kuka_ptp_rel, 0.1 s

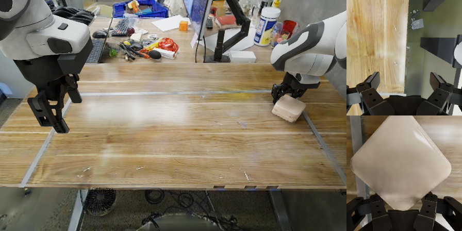R joints -17 49 0 -86 0 135 116, 680 -453 21, 0 0 -100, -3 100 0, 55. L joints 1 -41 0 -154 -1 112 45, 326 251 311, -1 -1 -100, -100 -2 1, 85. Camera 13 26 626, 70 0 -72, 0 -100 -1

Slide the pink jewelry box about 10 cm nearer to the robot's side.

R: PTP_REL {A1 -0.11, A2 -0.84, A3 -0.01, A4 -1.63, A5 0.01, A6 0.82, A7 -0.14}
R: GRIP(54.7)
